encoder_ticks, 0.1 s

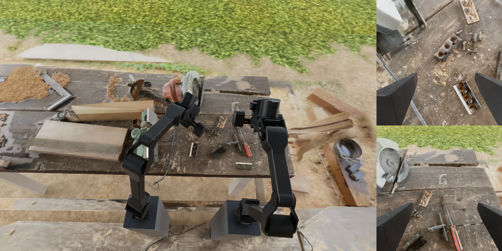R joints -1 71 74 -43 0 1, 358 -234 284, 77 0 -64, -2 -100 -2, 86. L joints -25 106 87 -45 6 10, 398 20 127, 35 -27 -90, -60 -80 1, 74. Camera -134 17 965, 53 2 -85, 5 -100 1
2041,2853,2892,1557,2042,2060,86,1758,3257,3041,1534,2111,2161,74

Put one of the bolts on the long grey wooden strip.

2041,2853,2892,1557,2042,2060,86,1741,3331,3046,1579,2117,2179,74
